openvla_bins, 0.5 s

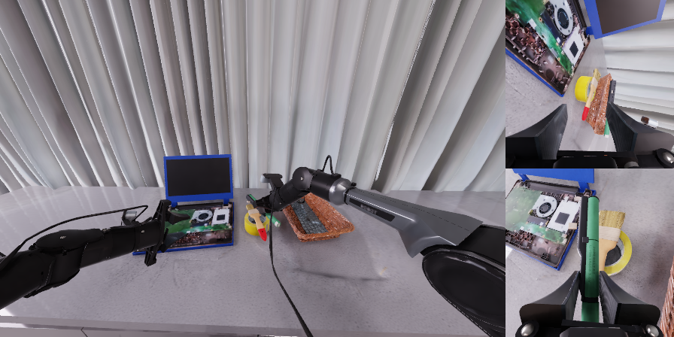R 42 152 518, -46 56 69, 85 6 52, 22. L -206 168 417, 48 13 87, 25 -97 1, 48. Camera 472, 0 -93 -37

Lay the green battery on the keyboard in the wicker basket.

224 126 177 140 184 123 0 129 128 128 128 129 130 123
